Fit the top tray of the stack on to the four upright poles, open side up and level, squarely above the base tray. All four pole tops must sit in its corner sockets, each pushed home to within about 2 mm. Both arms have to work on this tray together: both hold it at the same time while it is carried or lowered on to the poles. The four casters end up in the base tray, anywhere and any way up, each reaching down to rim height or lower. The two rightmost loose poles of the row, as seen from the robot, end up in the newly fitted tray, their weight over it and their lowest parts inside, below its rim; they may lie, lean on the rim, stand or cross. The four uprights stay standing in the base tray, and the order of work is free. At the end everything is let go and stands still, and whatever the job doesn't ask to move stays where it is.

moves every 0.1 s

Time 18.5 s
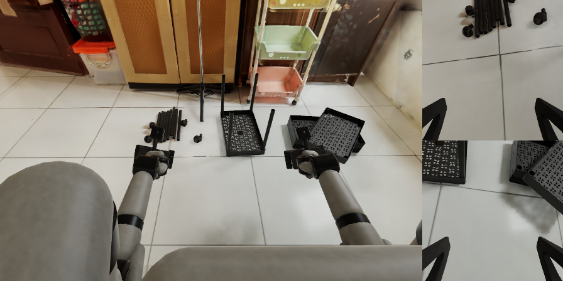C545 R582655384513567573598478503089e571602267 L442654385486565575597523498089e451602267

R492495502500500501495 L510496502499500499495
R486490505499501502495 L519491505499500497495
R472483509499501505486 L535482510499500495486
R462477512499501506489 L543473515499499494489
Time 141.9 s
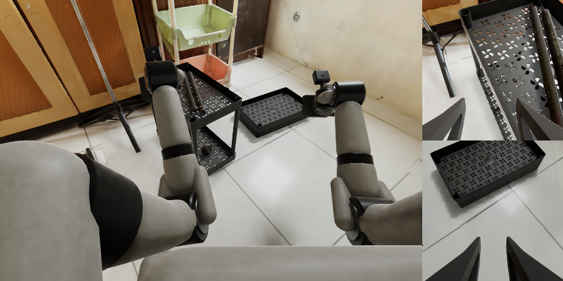C546 R583616400503571571600500496026e569593287 L457595398482561577597500523051e486592290

done
